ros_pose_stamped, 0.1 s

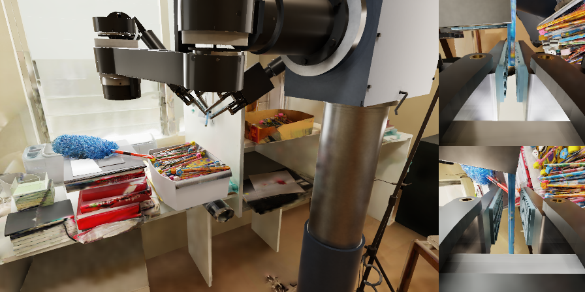R 368 167 357, 43 71 -56, -31 -47 -83, 17. L 409 161 356, -48 -42 -77, 45 63 -63, 6. Camera -302 599 517, 78 -54 -33, -57 -82 0
right_pose: {position: {x: 0.3678, y: 0.1669, z: 0.3572}, orientation: {x: -0.849, y: 0.246, z: -0.122, w: 0.451}}
right_gripper: {position: 0.0166}
left_pose: {position: {x: 0.4090, y: 0.1610, z: 0.3563}, orientation: {x: -0.310, y: -0.888, z: 0.296, w: 0.167}}
left_gripper: {position: 0.0059}

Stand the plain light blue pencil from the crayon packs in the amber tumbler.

right_pose: {position: {x: 0.3707, y: 0.1725, z: 0.3530}, orientation: {x: -0.849, y: 0.248, z: -0.119, w: 0.452}}
right_gripper: {position: 0.0135}
left_pose: {position: {x: 0.4090, y: 0.1610, z: 0.3563}, orientation: {x: -0.310, y: -0.888, z: 0.296, w: 0.166}}
left_gripper: {position: 0.0015}
